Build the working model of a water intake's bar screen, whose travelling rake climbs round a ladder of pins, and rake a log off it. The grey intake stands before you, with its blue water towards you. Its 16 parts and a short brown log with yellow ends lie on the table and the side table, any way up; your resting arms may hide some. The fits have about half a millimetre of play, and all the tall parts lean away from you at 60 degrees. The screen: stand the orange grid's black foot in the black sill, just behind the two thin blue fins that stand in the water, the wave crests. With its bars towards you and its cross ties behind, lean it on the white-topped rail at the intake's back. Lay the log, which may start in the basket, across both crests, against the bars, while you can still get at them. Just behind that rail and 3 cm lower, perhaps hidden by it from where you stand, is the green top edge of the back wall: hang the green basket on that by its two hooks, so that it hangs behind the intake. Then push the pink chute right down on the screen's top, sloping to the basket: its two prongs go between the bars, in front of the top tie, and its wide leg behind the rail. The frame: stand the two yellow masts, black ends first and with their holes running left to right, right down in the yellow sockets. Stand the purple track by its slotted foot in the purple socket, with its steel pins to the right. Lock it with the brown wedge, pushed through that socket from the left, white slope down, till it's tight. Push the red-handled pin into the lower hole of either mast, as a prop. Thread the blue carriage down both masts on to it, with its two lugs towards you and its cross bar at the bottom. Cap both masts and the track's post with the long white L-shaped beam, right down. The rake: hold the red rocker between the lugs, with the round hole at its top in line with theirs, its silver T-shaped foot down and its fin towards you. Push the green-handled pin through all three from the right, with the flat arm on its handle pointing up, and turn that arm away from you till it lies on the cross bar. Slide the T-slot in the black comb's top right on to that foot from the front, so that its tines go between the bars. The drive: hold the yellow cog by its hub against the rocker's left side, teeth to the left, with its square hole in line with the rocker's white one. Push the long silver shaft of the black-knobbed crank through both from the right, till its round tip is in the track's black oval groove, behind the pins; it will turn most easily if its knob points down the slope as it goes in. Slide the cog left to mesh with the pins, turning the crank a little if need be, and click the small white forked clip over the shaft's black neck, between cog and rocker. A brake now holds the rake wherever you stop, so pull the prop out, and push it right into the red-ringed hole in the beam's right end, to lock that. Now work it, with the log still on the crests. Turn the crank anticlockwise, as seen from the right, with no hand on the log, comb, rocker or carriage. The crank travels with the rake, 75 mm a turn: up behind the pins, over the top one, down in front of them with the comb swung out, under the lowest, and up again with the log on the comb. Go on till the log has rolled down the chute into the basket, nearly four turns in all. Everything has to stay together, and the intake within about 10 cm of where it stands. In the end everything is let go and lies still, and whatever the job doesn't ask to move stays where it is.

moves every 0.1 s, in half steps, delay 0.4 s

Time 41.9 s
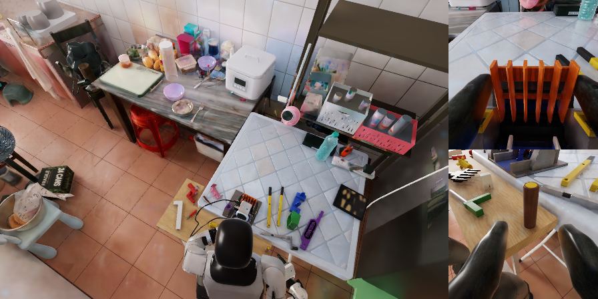C555 R559788309455525586589502546044e551751249 L535776374547518587588501452074e473765318

L503496506473498515490
L503502508465498517490
L503502508465500517490
L503504508467500515490
L503506506471500513490e534486515
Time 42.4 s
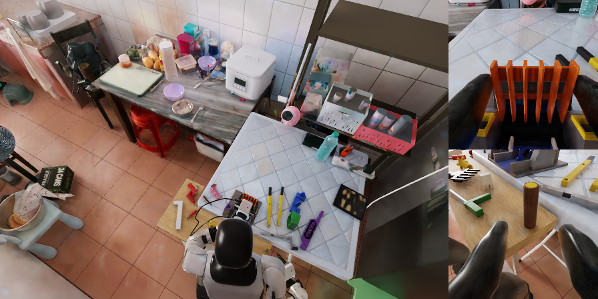C555 R559788309455525586589502546044e551751249 L535774374546524586588502453074e474764320

L500512502481498510490e522496504
L498510500490500505490
L498508500
L500508498
L498506498
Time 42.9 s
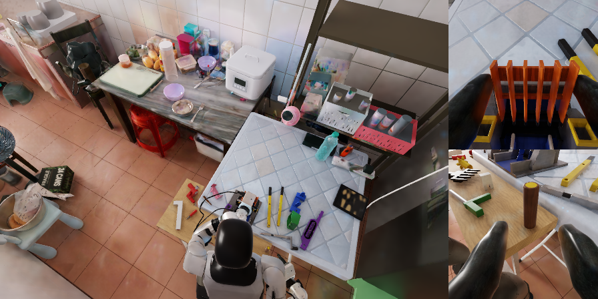C555 R559788309455525586589502546044e551751249 L536774376541547578588501453074e479760325

L498506498
L500506498
hold
hold
hold
L500504498496500504490
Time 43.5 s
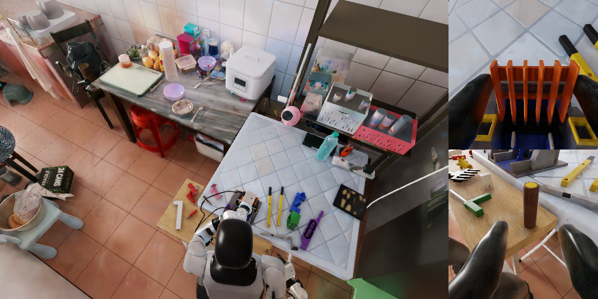C555 R559788309455525586589502546044e551751249 L536774376540549577588501453074e481760325

L500508498495502507490
L497514494495502507490
L495518490
L497516490
L497514490
L497520490
L499512492
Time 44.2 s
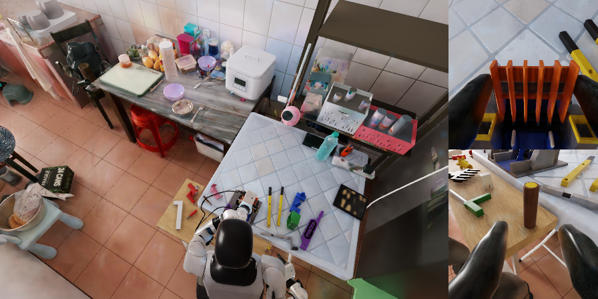C555 R559788309455525586589502546044e551751249 L536775375540552575588502452074e481760326

L499512494
L497514492
L497516492
L497518490
L497516492
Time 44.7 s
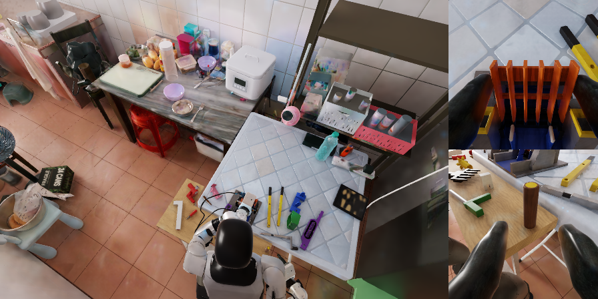C555 R559788309455525586589502546044e551751249 L536777374540552576588502453074e480761325

L499516492
L499514492
L497514492
L497514492
L497514492
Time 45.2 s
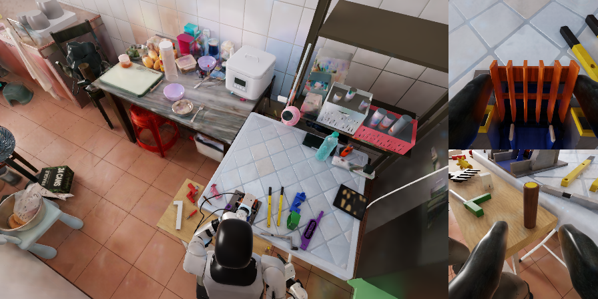C555 R559788309455525586589502546044e551751249 L535777374540551576588501453074e480761324

L499514494
L499512494
L500510496
L498510496
L498510496
L500510496
L500510496
L498510496
L498510496
L498510496
L500510496
L500510496
R490502517500500500485 L500506498498500500490
R479504534500498500485 L500500502500500500490
R472508543498498500492 L498502502500500500514
R474510541 L498502502500500500510
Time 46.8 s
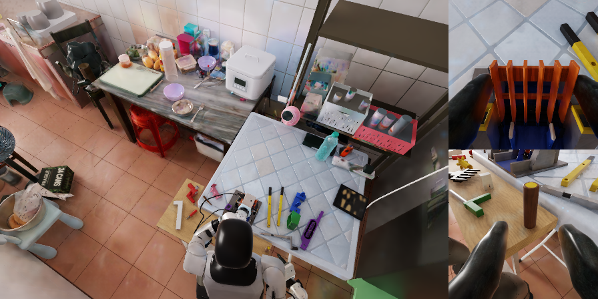C555 R559788309455525586589502546044e551751249 L535778374540552576588502452074e480761324

R479510534 L495496494500500500508
R481510530 L489490489
R484506522 L486484481
R485504515 L496474476
R491502511 L491470473
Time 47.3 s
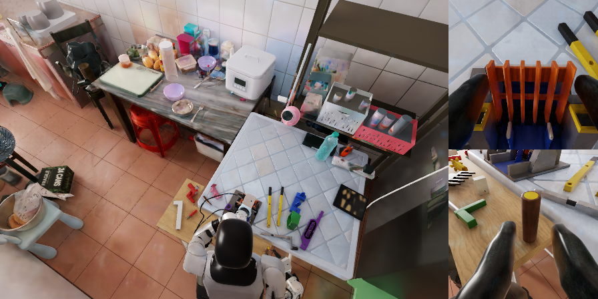C555 R556789315456525586589502545030e550753251 L536778373541552575587501452081e479762324

R493500507 L489468469
R494500505502498502470 L475456486496510500460
R494500505502498502470 L460446506490518505460
R494500503500498502485 L446448521483526512461
R494500501500498500485 L442458522477530516480
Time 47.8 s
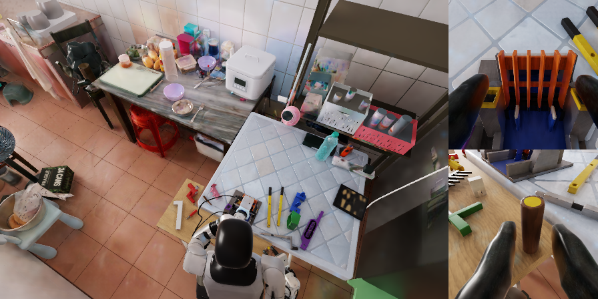C555 R554791318456526586589502545030e549754252 L532776369539553576588503453082e477762323

R496500500500498500485 L461474512481522512492
L465498507479522512500
L459514512477526516500
R500486500 L442520524476528522500e448430527
R500472500 L440524526476528524500e450420523
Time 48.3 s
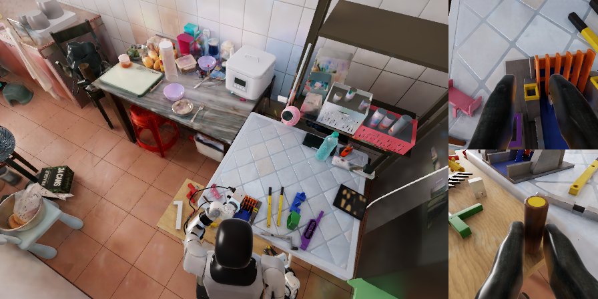C555 R554791319455525586589502546016e549754252 L521767373542563565581507441030e470755330

R500448500 L442532524478524526500
R502434504 L452536519480522524500
R503436506 L459530518486516519500
R505460506 L465526517492510517500
R504480504 L473522515495506513500
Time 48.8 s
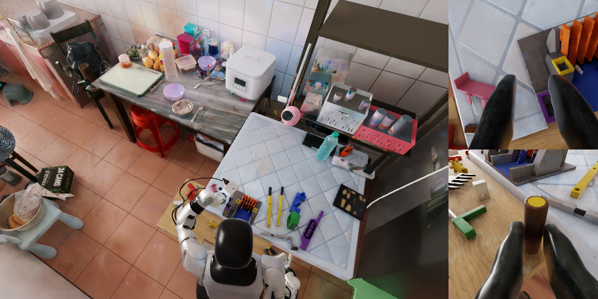C555 R553788318454526585588502547016e549753251 L509770376543580543566505425030e462742335

R506492503 L477516516497504510500
R506494501 L481510516499502508500
R506496501 L485504515501502506500
R506494501 L489502515502502504500
R504496500 L491498515502502504500
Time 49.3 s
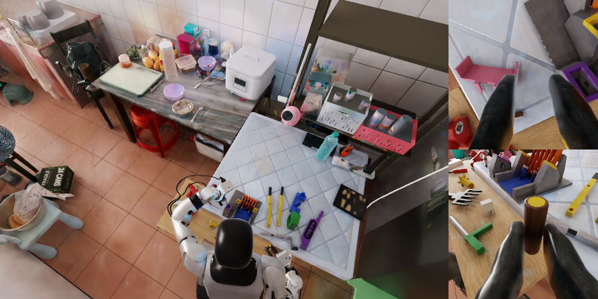C555 R553780319454526585588502547016e549749247 L501778378534590528556505417030e459734337

L490498517502500504500
L491498515502500504500
L497496514
L503490512
L505486512
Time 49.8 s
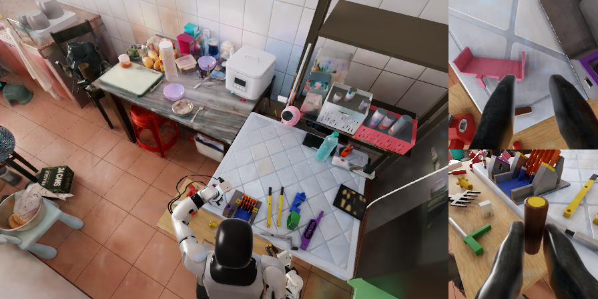C555 R554779319455525585589502546016e549749247 L497782379529592525554506416030e460733337

L505486512
L505486512
L505484512
L505488508
L503492506
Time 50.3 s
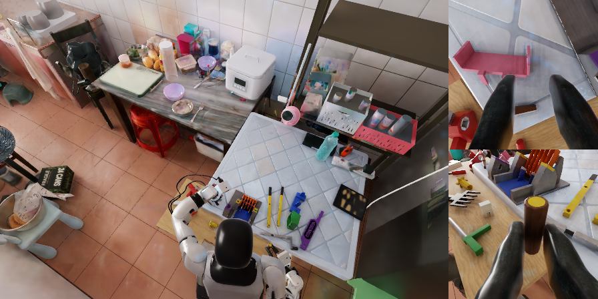C555 R554779319455525586589502546016e549748247 L496783379527593524554506416030e460732338

L502496504
hold
hold
hold
hold
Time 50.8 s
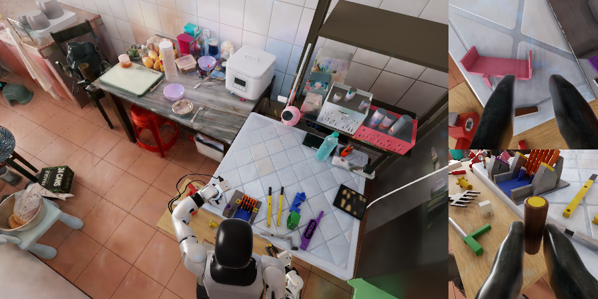C555 R554779319455525586589502546016e549749247 L497782380528593525554507416030e460732338

R492500503502490496490
R486500503503482490490
R476502504506470483490
R470504503506462477490
R466506503506458475490
R466508501504458476490
R466506501506458477490
R466504501506458477490
